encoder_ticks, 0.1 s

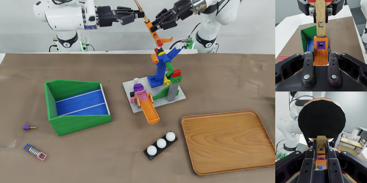R joints 45 -29 -16 -146 94 115 -135, 299 -4 386, -17 99 -3, 95 17 26, 18. L joints -77 -48 17 -160 -59 172 92, 306 47 327, 27 -86 -43, -95 -16 -26, 31. Camera 1030 -45 896, -58 3 -82, 2 100 2
2561,1713,1867,383,3113,3354,509,18,1169,1497,2243,230,1381,4001,3094,31

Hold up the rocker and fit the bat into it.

2565,1725,1867,382,3125,3354,491,0,1169,1497,2243,230,1381,4001,3094,0
